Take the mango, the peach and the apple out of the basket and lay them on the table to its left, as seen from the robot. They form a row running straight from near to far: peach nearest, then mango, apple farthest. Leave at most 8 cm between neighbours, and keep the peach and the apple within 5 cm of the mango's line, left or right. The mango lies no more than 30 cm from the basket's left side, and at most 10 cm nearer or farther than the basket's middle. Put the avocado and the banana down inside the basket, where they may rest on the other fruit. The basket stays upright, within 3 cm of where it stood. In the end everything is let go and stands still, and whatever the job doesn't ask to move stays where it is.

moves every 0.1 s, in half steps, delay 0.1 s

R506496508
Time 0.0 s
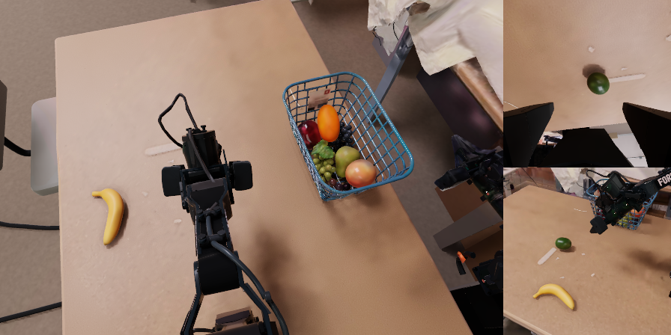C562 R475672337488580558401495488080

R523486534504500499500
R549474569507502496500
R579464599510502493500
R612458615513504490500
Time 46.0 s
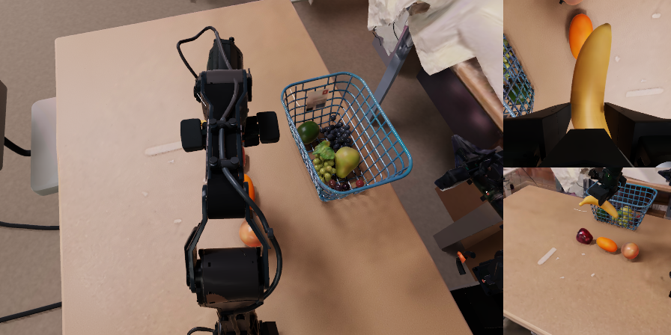C562 R495649345501597524401504488036

R599432520510498499490
R599436520510498499490
R598434518510496499490
R598432518511496500490
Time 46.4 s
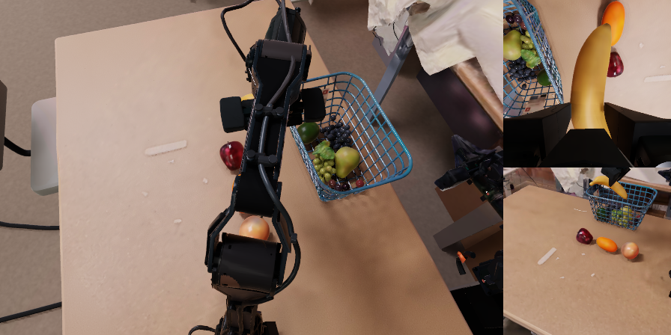C562 R515636349501595531401506487036

R585440517510498501490
R572452513508498500490
R535474507
R511490503
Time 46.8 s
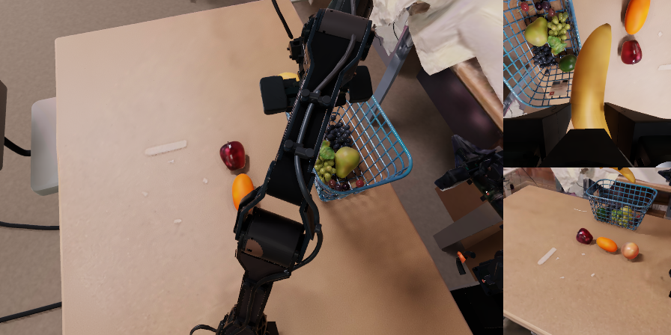C562 R529626351501593536401506485036

hold
hold
hold
hold
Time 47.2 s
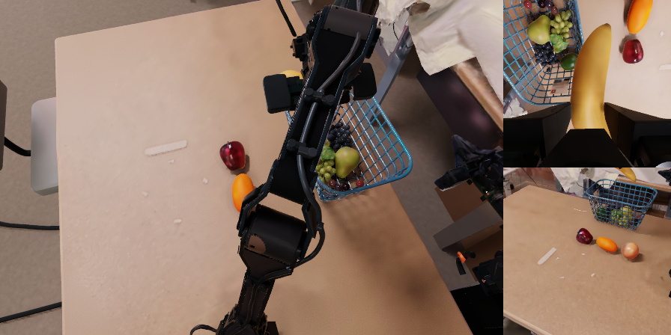C562 R529626352500593536401506485036

R510516504497502503490
R535558521490506507490
R566616535484510513490
R592668538477514517490
R600702524475516523490
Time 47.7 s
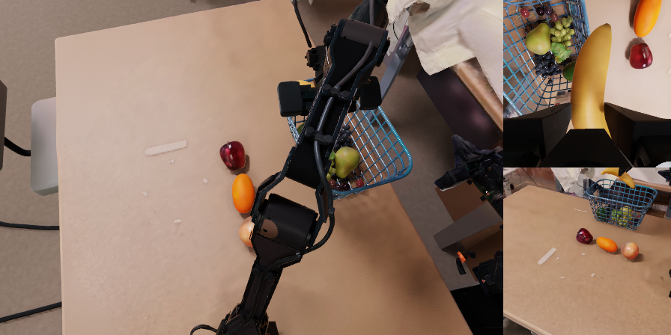C562 R540647357495596527400497491036

R598712504475518525490
R585698486479516524490
R561664476483512520490
R537604480490508513490
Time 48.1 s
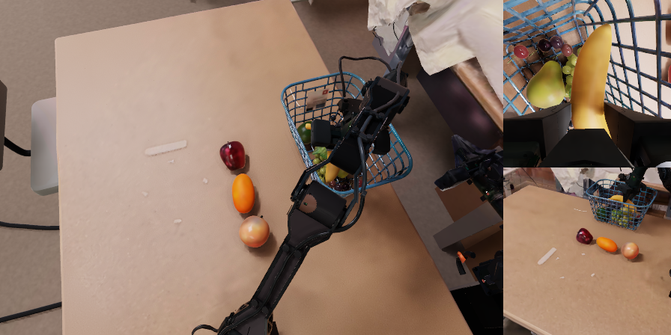C562 R557686355481597513402480504036

R513542493496504504490
R503506500
hold
hold
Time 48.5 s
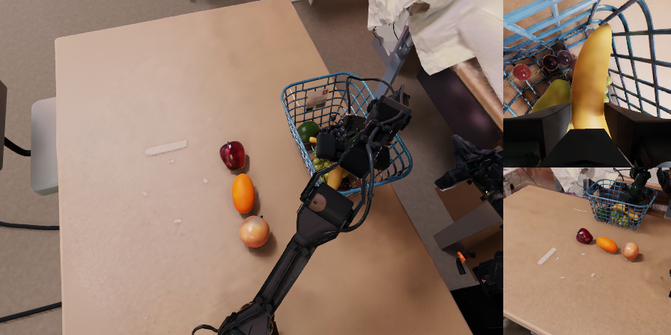C562 R558691354479597511403478506036

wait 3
R499510501
R497520503
R496526501
R497526500
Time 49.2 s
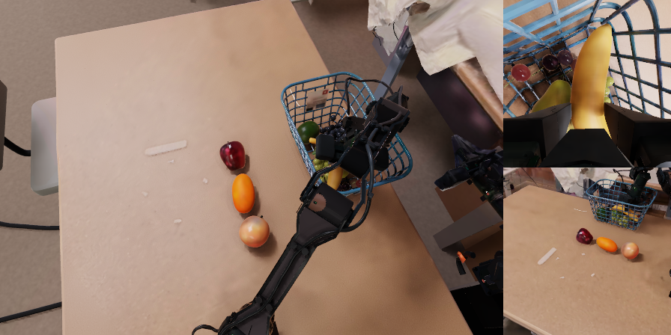C562 R558694354479597512402479506036

R497524500
R497518503
R497512500500500500514
R499506499500500500513
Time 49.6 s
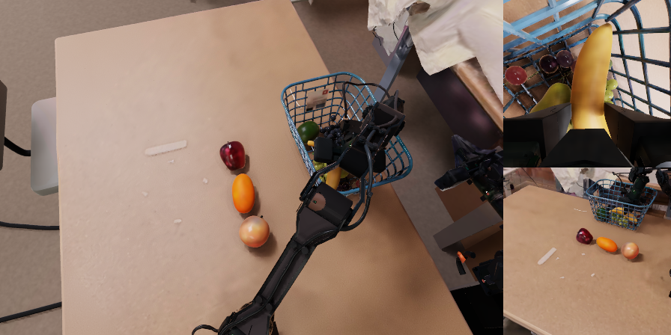C562 R558697355480597512402479506036

R497504497499500501511
hold
hold
hold
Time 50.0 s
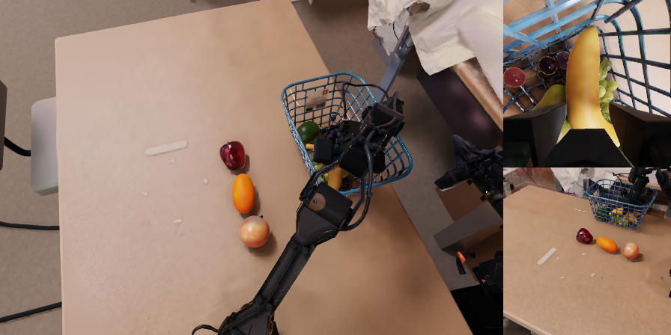C562 R558697355480597512402479506048

hold
R501482496501500499500
R501460493
R504426490506502497500
